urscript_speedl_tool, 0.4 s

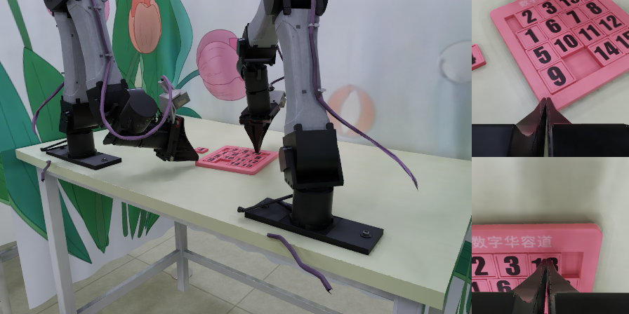R 56 269 942, 14 96 23, 89 -2 -45, 0. L -98 268 869, 80 24 54, 55 2 -83, 0. Camera 295, 0 30 95, 100 0 0

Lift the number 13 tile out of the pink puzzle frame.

speedl(in_tool([0.002, -0.030, 0.000, 0.00, -0.01, 0.00]), a=5) # right
rq_move(255) # right
speedl(in_tool([0.000, -0.003, 0.001, 0.00, 0.00, 0.00]), a=5) # left
rq_move(255) # left
